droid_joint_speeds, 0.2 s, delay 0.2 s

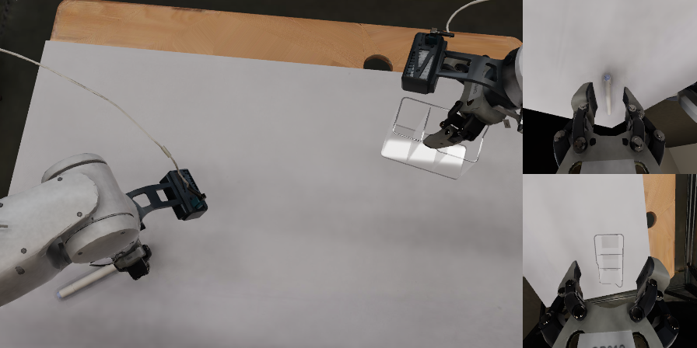R joints -25 -49 26 -70 -17 -49 73, 530 -193 145, 11 42 -90, 97 -26 0, 101. L joints 59 -44 -31 -109 37 -5 -84, 317 209 35, -1 -2 -100, -82 -57 2, 47. Camera 168 13 921, 30 3 -95, 10 -100 0

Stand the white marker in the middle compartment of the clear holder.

[0.11, 0.03, -0.19, -0.01, 0.01, 0.03, -0.12, 0.20, -0.02, 0.02, 0.03, -0.01, -0.02, 0.01, 0.03, 0.64]
